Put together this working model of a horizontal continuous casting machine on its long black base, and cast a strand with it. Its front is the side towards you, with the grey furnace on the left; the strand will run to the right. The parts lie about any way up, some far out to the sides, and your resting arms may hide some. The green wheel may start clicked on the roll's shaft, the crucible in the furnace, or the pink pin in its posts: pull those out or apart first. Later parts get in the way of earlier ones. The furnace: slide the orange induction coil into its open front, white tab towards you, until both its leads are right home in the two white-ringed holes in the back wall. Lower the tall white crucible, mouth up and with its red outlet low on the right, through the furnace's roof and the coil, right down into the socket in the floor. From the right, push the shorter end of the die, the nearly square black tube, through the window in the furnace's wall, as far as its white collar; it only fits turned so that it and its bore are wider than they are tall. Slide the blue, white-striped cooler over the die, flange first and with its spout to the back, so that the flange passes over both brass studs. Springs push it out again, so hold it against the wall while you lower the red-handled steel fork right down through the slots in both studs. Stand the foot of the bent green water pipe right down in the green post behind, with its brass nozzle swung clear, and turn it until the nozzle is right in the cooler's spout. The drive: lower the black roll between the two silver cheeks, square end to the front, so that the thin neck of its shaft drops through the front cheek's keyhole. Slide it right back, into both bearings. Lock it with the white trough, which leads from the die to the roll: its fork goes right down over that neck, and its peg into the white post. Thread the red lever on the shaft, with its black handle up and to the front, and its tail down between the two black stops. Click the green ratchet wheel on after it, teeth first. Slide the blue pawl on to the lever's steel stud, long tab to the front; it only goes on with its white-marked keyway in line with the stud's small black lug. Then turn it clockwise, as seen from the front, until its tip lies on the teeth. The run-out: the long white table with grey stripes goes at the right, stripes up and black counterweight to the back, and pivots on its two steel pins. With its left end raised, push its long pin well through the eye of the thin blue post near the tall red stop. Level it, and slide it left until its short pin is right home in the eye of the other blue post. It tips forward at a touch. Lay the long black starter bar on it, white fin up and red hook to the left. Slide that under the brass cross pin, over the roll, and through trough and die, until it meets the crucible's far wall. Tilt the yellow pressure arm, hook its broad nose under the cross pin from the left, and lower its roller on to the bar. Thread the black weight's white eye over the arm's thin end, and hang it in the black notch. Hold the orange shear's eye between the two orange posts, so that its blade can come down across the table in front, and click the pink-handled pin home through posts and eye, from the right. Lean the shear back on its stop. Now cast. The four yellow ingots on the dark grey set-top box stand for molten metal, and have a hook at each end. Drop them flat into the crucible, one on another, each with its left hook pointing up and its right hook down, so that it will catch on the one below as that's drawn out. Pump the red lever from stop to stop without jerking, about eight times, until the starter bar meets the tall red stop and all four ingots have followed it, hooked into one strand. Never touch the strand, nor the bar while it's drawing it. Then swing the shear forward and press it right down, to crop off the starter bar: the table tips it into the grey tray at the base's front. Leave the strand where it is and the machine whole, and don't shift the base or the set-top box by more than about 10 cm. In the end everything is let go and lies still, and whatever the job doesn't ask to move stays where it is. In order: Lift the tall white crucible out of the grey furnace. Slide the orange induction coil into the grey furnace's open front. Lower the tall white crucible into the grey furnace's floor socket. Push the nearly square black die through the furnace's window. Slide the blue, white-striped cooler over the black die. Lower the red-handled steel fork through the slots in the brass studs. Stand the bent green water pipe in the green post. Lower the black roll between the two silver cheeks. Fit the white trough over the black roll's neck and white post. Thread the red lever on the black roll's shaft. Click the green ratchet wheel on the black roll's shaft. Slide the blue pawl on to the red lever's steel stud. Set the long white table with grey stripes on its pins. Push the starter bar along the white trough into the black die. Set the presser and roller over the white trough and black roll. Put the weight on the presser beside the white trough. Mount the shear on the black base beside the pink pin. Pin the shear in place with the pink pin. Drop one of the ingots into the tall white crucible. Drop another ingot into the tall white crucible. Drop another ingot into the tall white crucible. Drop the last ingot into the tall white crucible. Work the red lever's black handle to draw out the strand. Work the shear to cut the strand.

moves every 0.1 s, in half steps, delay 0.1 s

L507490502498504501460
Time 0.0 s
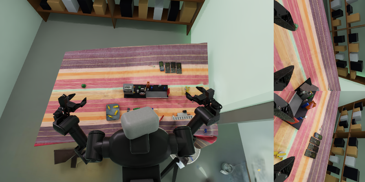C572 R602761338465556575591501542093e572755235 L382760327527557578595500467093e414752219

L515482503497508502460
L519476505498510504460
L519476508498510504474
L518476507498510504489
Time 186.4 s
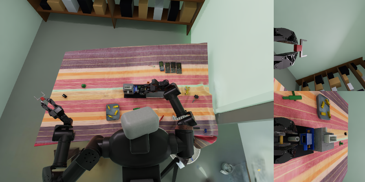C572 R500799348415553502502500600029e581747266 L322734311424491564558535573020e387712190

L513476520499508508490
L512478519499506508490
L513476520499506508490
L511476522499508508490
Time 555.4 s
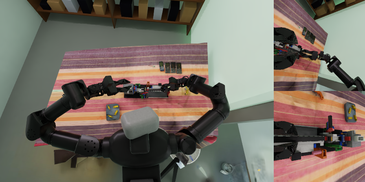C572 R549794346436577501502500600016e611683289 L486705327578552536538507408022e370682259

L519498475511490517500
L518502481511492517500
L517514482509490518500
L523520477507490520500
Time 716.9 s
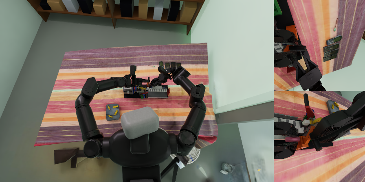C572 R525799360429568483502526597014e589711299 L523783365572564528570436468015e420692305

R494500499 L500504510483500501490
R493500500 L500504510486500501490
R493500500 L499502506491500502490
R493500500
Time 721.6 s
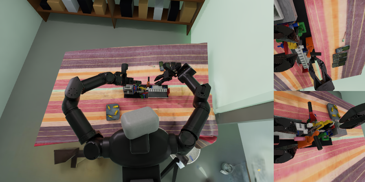C572 R534790363429568483502526597028e594706299 L501772354564575516577441475029e404679299

L475494484499500506500
L474496482500502507500
L475496481499502506500
L475496481498502507500
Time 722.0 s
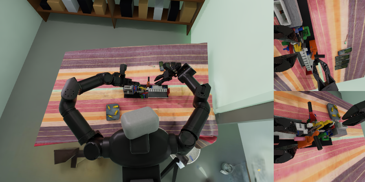C572 R534790363429568483502526597028e594706299 L497771351561578515579444474029e401677297

L474496482498502507500
L478494484499502506500
L477498483499500506500
L477500480499502506500
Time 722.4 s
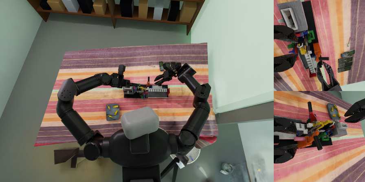C572 R534790363429568483502526597028e594706299 L492770348557581514581447474029e398675295

L477500480499502506500
L475500481500502507500
L475500481499502508500
L475500481498502507500
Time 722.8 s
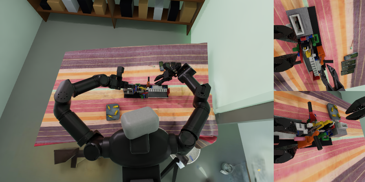C572 R534790363429568483502526597028e594706299 L487770344554583513583451473029e395674292

L477498480499502506500
L478500481
L478500481499502506500
L475502481500502507500
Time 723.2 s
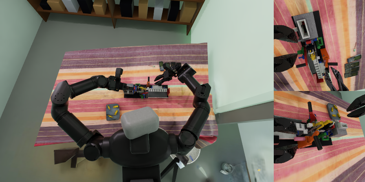C572 R534790363429568483502526597028e594706299 L483770340551585512584453472029e393672290

L478500481499502506500
L477502480499502506500
L477502480500502507500
L476502478500502507500
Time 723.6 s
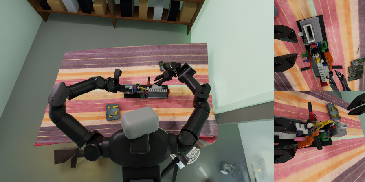C572 R534790363429568483502526597028e594706299 L479771336547587511586457471029e390671288

L477502480499502506500
L478502481499502506500
L478502481
L479502479499502506500
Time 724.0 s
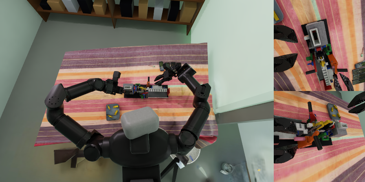C572 R534790363429568483502526597028e594706299 L475771332544589510587460470029e388671285

L476504478500502507500
L479502479500502507500
L479502479499502506500
L479502479499502506500
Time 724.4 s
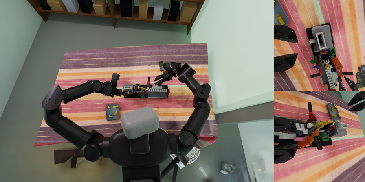C572 R534790363429568483502526597028e594706299 L470772328541591510588464469029e385670282

L477502480500502507500
L480502480
L481502479501504504500
L479504479502504506500
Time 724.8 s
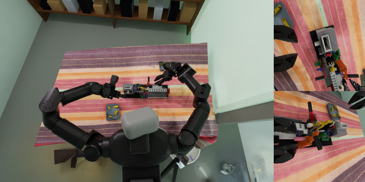C572 R534790363429568483502526597028e594706299 L466772324537592509589467468029e383670280

L480502477502502506500
L479502476499502506500
L480502477499502506500
L479504479502502506500
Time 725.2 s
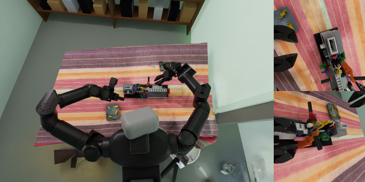C572 R534790363429568483502526597028e594706299 L462773319534594509589471466029e380670276

L479504479502504506500
L481502479
L481502479501502504500
L480504477502502506500
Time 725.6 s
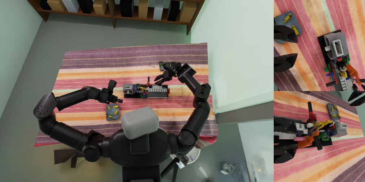C572 R534790363429568483502526597028e594706299 L458774315531595509590474464029e378671273

L482504476502504506500
L482504476502504506500
L482504476502502506500
L481504475502502506500
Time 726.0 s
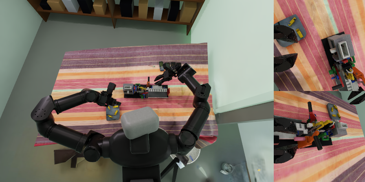C572 R534790363429568483502526597028e594706299 L455774310527596510590479462029e376672269

L481504475502504506500
L484504479
L485508481504502505500
L484510479505502506500
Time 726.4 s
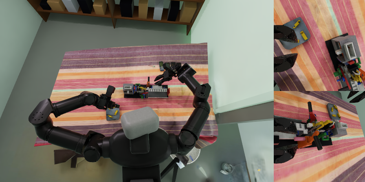C572 R534790363429568483502526597028e594706299 L451775306524597511590483460029e373673265

L488512474504502505500
L486512475504502505500
L485514474502502506500
L485514474502504506500
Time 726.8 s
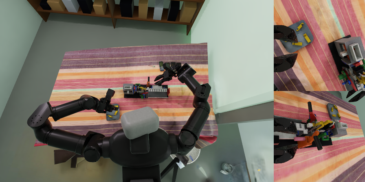C572 R534790363429568483502526597028e594706299 L448778302520597514590488458029e371676261

L486514475504504505500
L487512477
L491514479502502503500
L492516486
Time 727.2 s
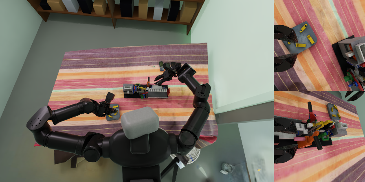C572 R534790363429568483502526597028e594706299 L446780298517597516589492456029e370678257

L495516484502502503500
L495516486
L496514485502500503500
L496512491
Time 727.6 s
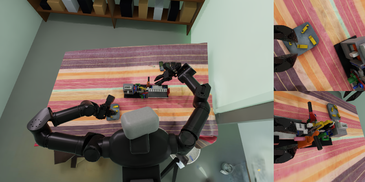C572 R534790363429568483502526597028e594706299 L444783295515597519589495455029e369680255

L497512490501502502500
L496510491
L497510490
L498508491501500502500
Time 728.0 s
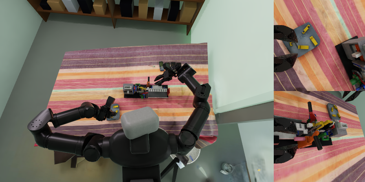C572 R534790363429568483502526597028e594706299 L443785294514597520589496454029e369682254

L497508492
L498508491
L497508492501500502500
L497508492
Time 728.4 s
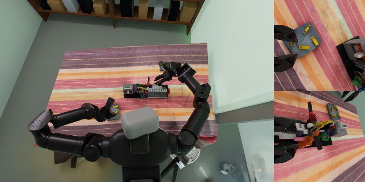C572 R534790363429568483502526597028e594706299 L443787293513597521589498454029e368682253

L497508492501502502500
L498508494
L498508491501500502500
L497508492
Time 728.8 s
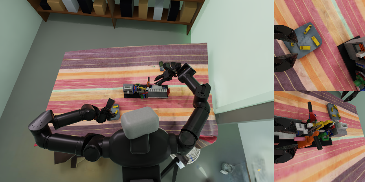C572 R534790363429568483502526597028e594706299 L442788292512597522588499453029e368683253

L497508492
L499504496
hold
hold
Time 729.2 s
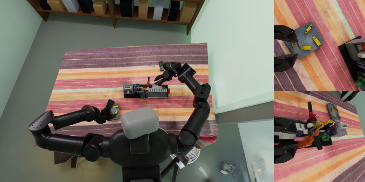C572 R534790363429568483502526597028e594706299 L442789291512597522588500453029e368684252

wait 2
L500512503501500502500
L502524506
L501532504
L501532504
L501530504498502501500
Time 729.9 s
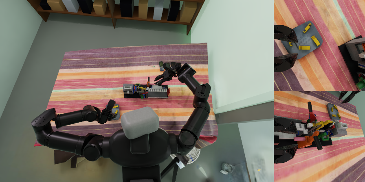C572 R534790363429568483502526597028e594706299 L443793292512597523588500453029e369684256

L500522503
L499522506
L500526507
L500530507
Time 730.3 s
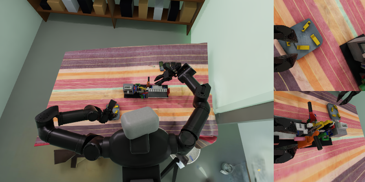C572 R534790363429568483502526597028e594706299 L443798293512597522588500453029e371685261

L500530507
L500530507
L500522507
L502522506
